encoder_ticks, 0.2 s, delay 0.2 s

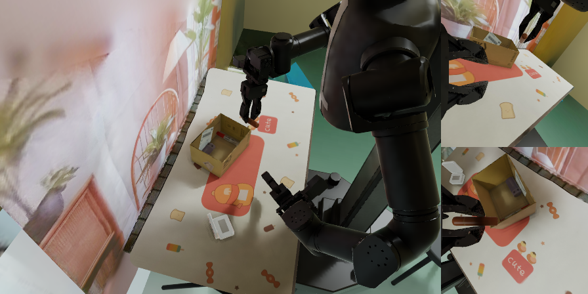R joints -6 -37 38 -116 -127 -2 -81, 300 -112 153, 2 22 -98, -73 -66 -16, 20. L joints 27 41 -28 -92 -58 -25 8, 185 83 83, 45 -76 -47, -63 10 -77, 38. Camera 184 748 1093, 16 -59 -79, -97 -25 0
1982,1625,2476,725,606,2030,1128,20,2361,2516,1731,998,1392,1767,2134,38

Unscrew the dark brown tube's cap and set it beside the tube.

2098,1530,2420,654,517,1999,1207,8,2355,2494,1675,918,1182,1847,2126,37
